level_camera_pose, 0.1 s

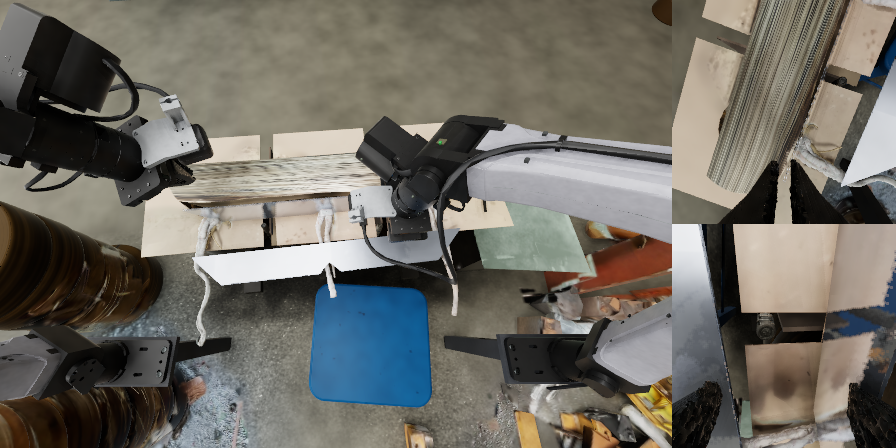R 117 500 204, -1 99 14, -9 -14 99, 76. L -238 377 219, 26 93 27, 40 15 -91, 11. Camera 1065, 0 94 35, 100 0 0
R529625301499599514491486599076 L441594305526593527540515409011

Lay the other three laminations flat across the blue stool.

R529624302500599514490486599076 L430591299522594524549511413010
